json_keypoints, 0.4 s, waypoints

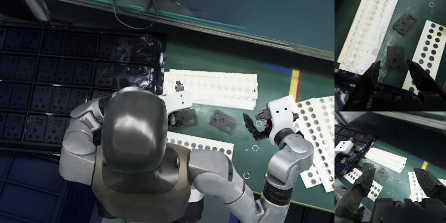R 169 -279 184, 75 32 -58, 37 -93 -4, 82. L 196 -82 44, 12 -54 -83, -97 -23 1, 57. Camera -133 -55 1151, 29 1 -96, 4 -100 0
{"right": {"points": [79.0, -317.6, 253.5, 149.9, -231.4, 186.0, 187.9, -326.2, 182.2]}, "left": {"points": [181.1, -16.8, 144.0, 158.0, -90.8, 44.7, 233.0, -73.0, 43.8]}}

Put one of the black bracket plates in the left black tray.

{"left": {"points": [179.0, -26.4, 135.5, 156.2, -99.8, 35.6, 231.6, -82.3, 35.5]}}
